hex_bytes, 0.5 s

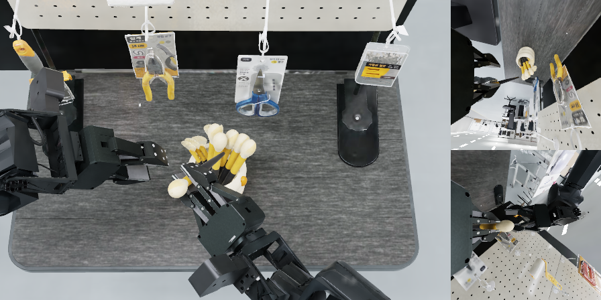R -53 856 321, -63 -1 78, 57 -68 46, 13. L -110 851 337, 73 66 17, 63 -75 19, 40. Camera 1143, 0 92 39, 100 0 0

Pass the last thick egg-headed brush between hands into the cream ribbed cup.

78B89686880D70EA52FFF7AC72260B7FD7F88009F4
